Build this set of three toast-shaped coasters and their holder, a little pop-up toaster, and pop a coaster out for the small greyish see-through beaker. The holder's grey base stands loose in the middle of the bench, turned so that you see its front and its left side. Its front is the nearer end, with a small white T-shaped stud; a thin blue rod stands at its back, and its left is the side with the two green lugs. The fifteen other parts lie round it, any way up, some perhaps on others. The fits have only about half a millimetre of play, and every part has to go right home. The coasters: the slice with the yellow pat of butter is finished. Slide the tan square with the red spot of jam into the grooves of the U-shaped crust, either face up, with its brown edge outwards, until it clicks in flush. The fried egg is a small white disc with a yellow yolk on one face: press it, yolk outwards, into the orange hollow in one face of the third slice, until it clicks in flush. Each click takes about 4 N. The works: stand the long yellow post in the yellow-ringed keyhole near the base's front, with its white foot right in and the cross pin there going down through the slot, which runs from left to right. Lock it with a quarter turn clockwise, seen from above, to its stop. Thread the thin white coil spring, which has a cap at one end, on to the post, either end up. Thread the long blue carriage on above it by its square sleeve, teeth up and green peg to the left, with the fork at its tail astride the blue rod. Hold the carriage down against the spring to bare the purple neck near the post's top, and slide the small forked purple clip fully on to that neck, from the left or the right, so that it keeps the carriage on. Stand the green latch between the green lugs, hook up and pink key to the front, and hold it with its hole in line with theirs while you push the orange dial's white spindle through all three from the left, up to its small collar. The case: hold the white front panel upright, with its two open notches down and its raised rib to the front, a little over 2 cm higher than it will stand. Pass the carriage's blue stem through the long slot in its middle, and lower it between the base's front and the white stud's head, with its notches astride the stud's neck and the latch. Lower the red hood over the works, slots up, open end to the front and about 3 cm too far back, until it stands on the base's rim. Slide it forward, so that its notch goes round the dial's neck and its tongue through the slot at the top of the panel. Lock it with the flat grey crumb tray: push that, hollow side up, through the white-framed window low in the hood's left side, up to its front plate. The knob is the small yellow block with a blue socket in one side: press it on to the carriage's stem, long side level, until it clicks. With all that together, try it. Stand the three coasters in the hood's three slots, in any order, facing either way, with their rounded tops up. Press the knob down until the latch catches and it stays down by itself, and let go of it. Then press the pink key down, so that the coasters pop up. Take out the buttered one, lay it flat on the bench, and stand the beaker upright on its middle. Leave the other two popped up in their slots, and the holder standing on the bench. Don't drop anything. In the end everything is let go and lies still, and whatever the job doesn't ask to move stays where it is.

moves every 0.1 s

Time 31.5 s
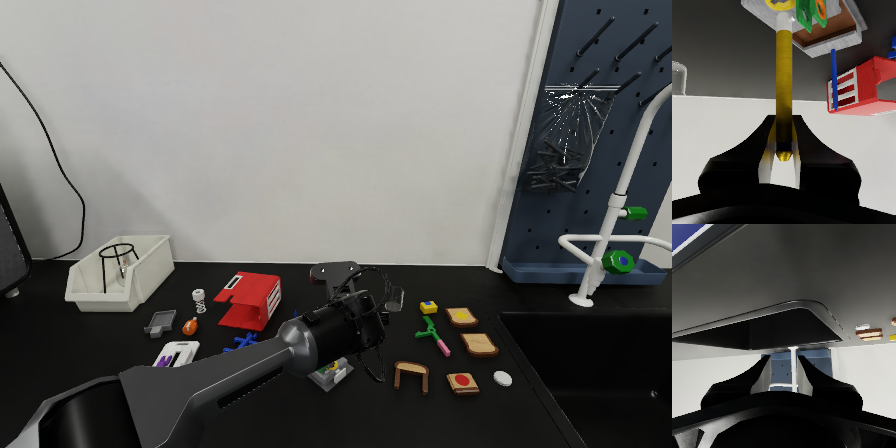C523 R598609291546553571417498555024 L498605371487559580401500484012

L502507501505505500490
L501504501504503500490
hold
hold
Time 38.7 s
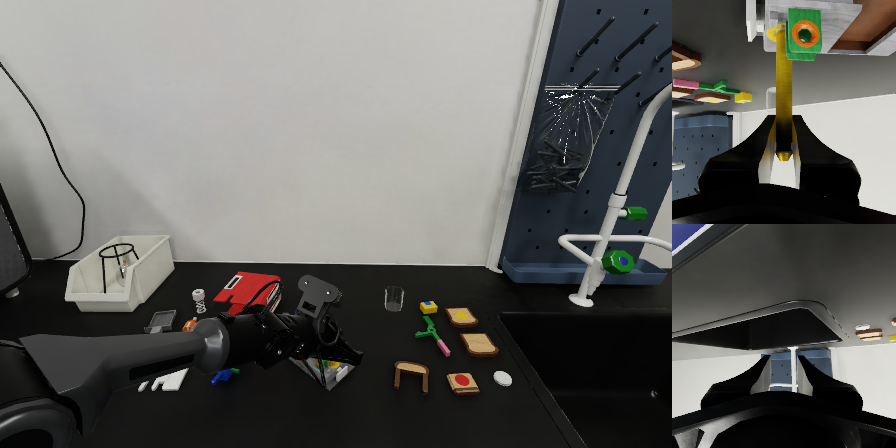C523 R598609291546553571417498555025 L502613372546556569418498557012

L500499503500509498490
L500498503501508497490
L500498503501509497490
L501499503500511497490
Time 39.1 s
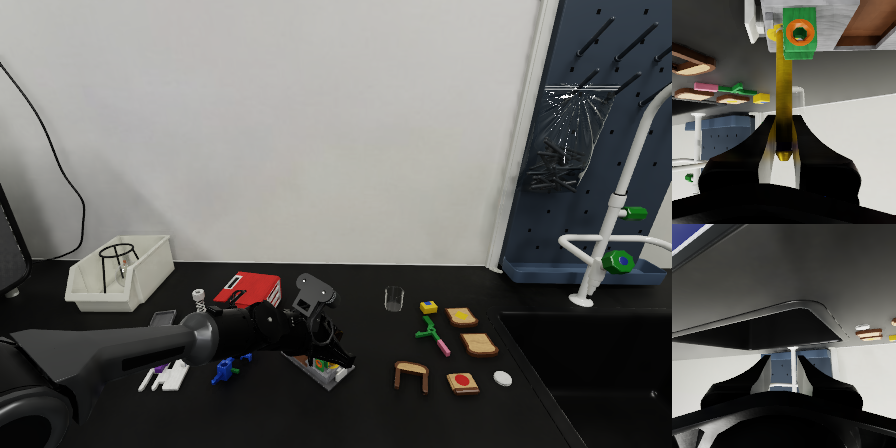C523 R598609291546553571417498555025 L503612371555556562427498568012

L501499503500512497490
L502498503500512497490
L502498503500512498490
L502499503499513498490
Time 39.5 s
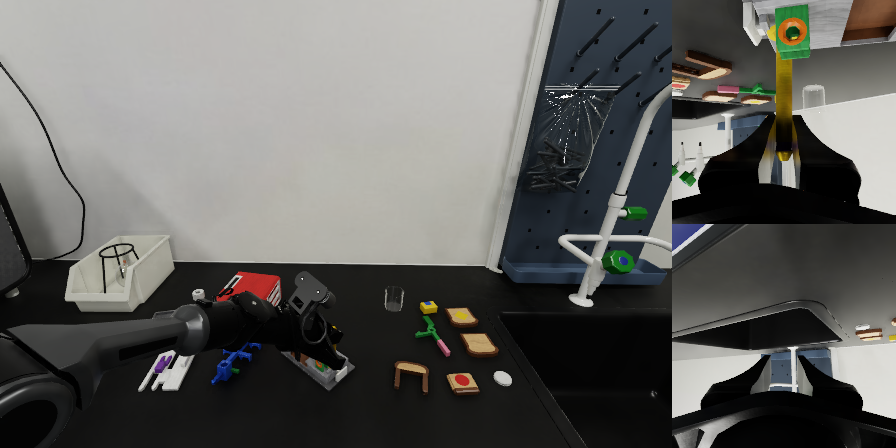C523 R598609291546553571417498555025 L503612371564556552439497579012

L502499502499513497490
L501498502499513497490
L501498502499513497490
L501498503498513497490
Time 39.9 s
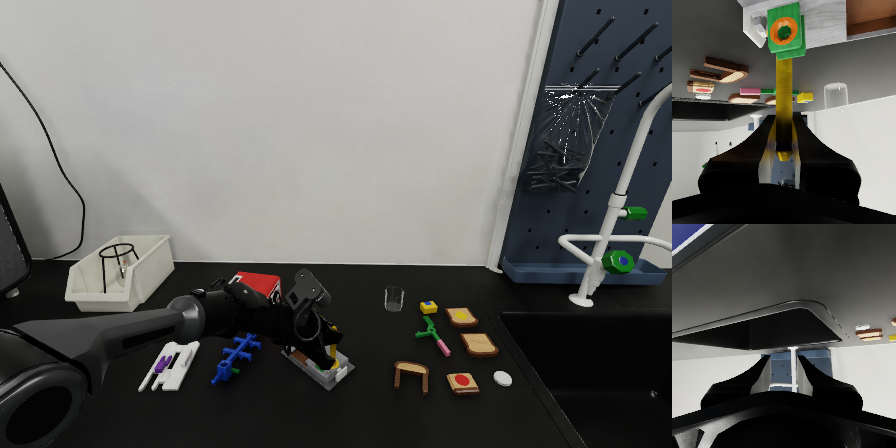C523 R598609291546553571417498555025 L504612370572557540453497588012

L502498503499513497490
L502498502499513497490
L502497502499513496490
L502497502499513496490
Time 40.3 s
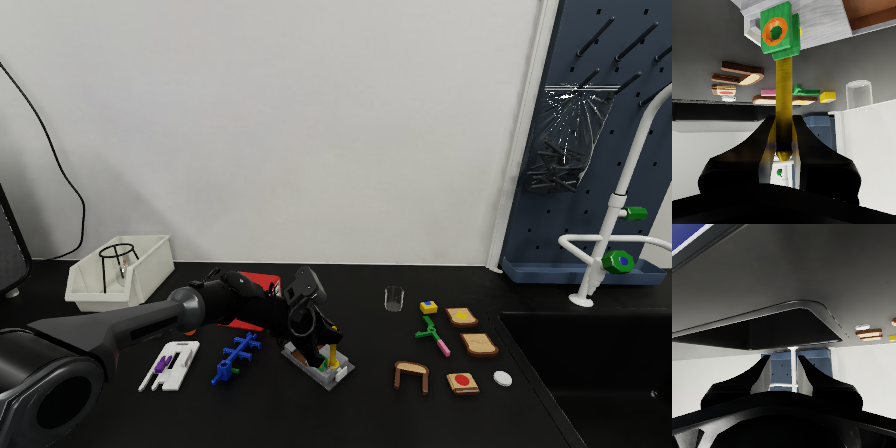C523 R598609291546553571417498555025 L504613370577557527468498595012

L501497502499513496490
L502497502499513497490
L502497501499513496490
L502496502499513496490
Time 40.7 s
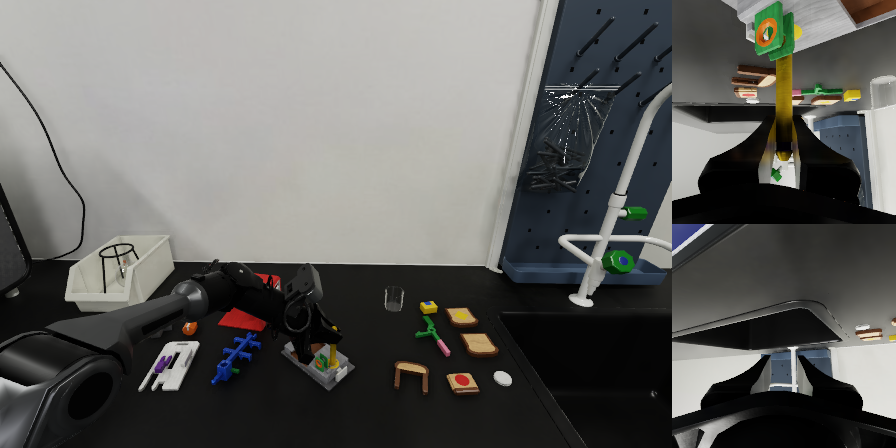C523 R598609291546553571417498555025 L504613369580558514484498599012

L502496501499514496490
L502496501499514496490
L501496501499509496490
L502496502498504495490
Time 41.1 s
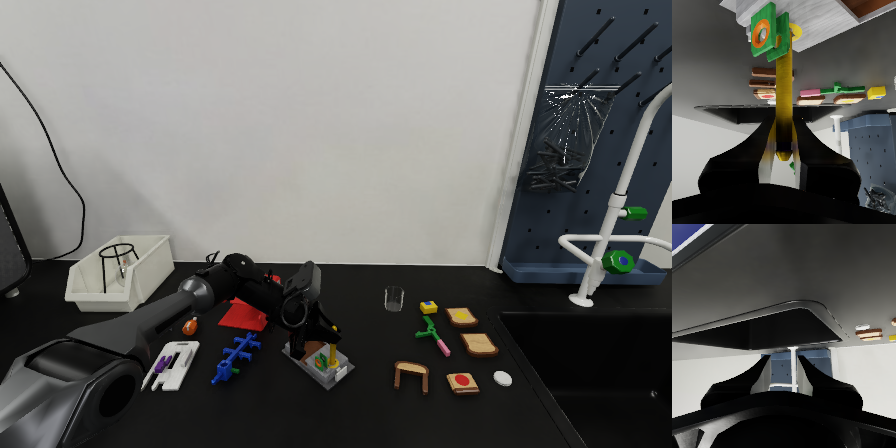C523 R598609291546553571417498555025 L504613369581558502499498600012

L502496502498500495490
L502496502499499495490
L502496503499499494490
L502496502498499494490
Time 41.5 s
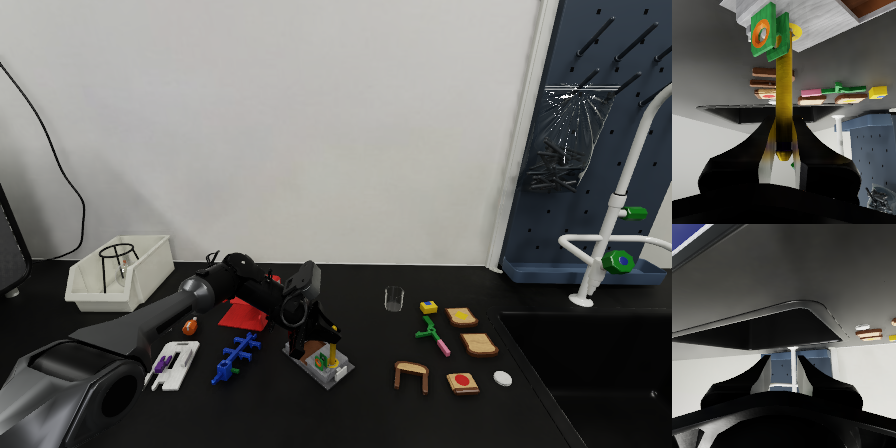C523 R598609291546553571417498555025 L504613369581558502499498600012

L502496501498499495490
L502497501499499496490
L503497500
L503497500
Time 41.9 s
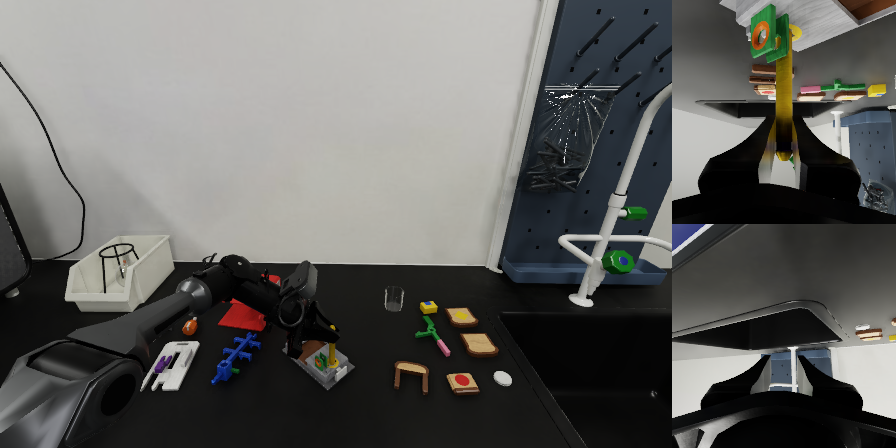C523 R598609291546553571417498555025 L503612369583556501499500600012

L504497500
L503498500
L503498501
L502498501500500500514
L501498501500500500514
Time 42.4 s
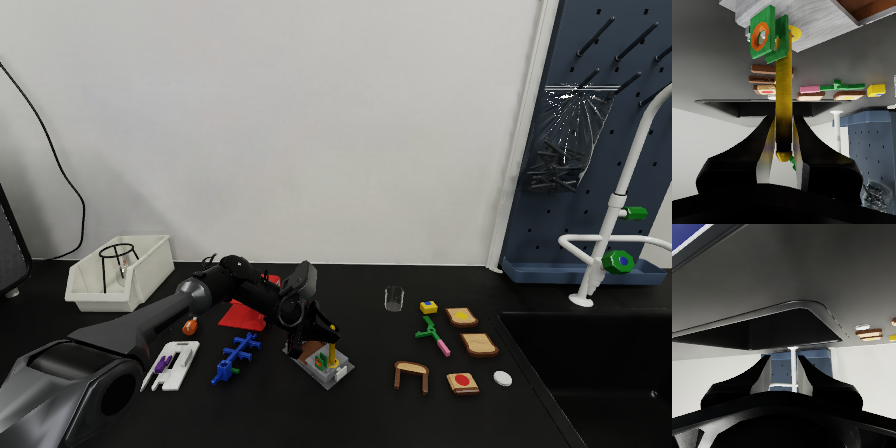C523 R598609291546553571417498555025 L503614369583556501498500600018

L501498501500500500510
L501492499
L502487499
L502488498
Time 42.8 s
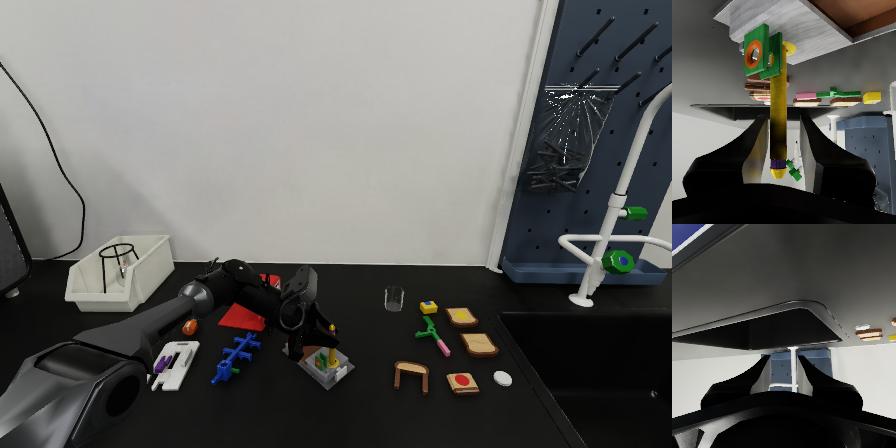C523 R598609291546553571417498555025 L503615370583556503497500600024

L501490498
L501493497
L501495497
L501498498
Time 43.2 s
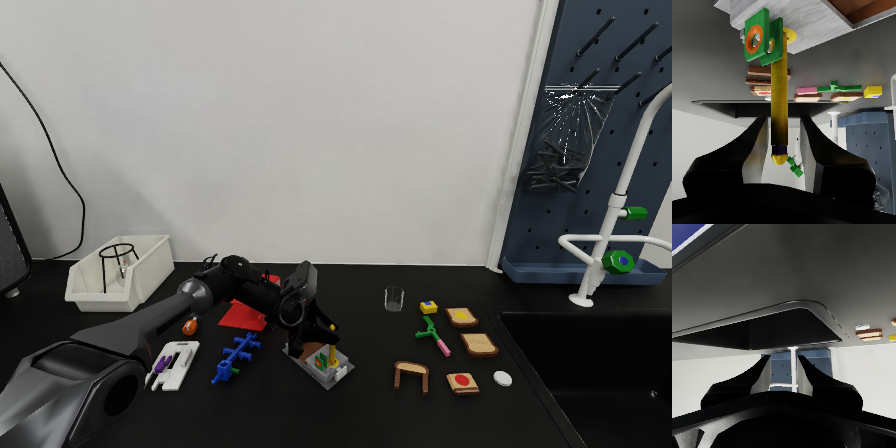C523 R598609291546553571417498555025 L504613370583556502498500600024

hold
hold
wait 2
L490494500
L480487499
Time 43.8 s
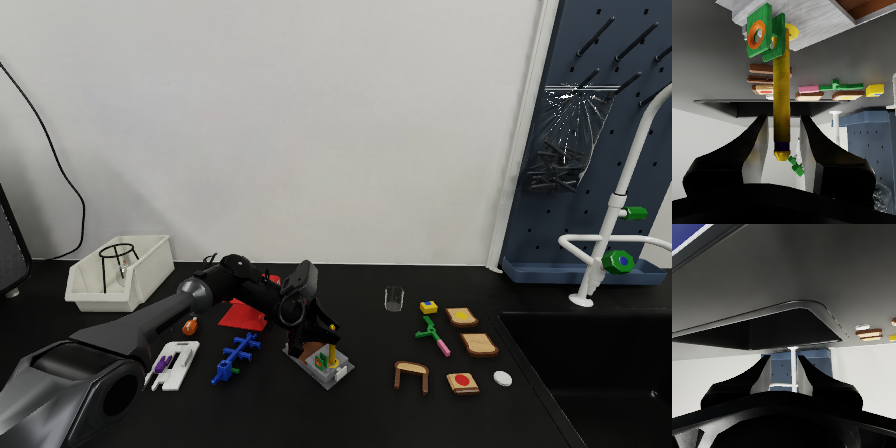C523 R598609291546553571417498555025 L503612369583556502498500600024

L473477504503497499519
L468472510505495499519
L464474516505493499510
L463479517504491500500
